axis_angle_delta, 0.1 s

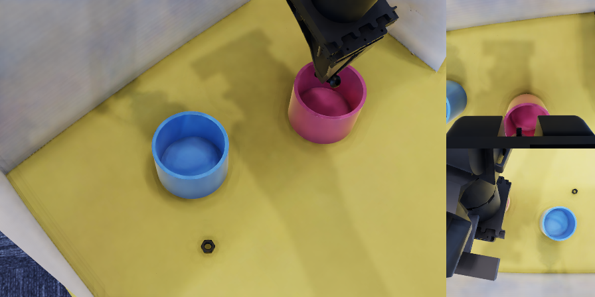R 295 -77 97, 29 1 -96, -11 -99 -4, 6. Camera 121 214 555, 34 -30 -89, -64 -77 1

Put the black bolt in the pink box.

position: -0.8 -1.0 -4.6; rotation: -0.61 0.78 -0.16 3.0; gripper: 0.0
